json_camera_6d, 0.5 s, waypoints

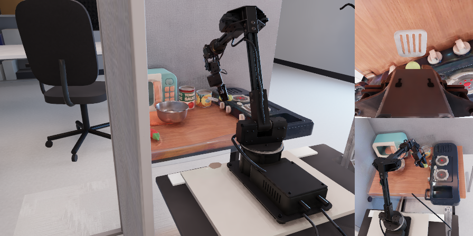R 168 -77 930, 34 89 29, 15 -35 92, 21. Camera 366, 0 -92 -38
{"arm": {"position": [0.168, -0.077, 0.930], "rotation": [-0.928, 0.273, 0.254, 0.149, -0.355, 0.923], "gripper": 0.021}}

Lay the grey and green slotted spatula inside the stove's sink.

{"arm": {"position": [0.317, -0.037, 0.843], "rotation": [-0.890, 0.430, -0.150, -0.314, -0.341, 0.886], "gripper": 0.000}}
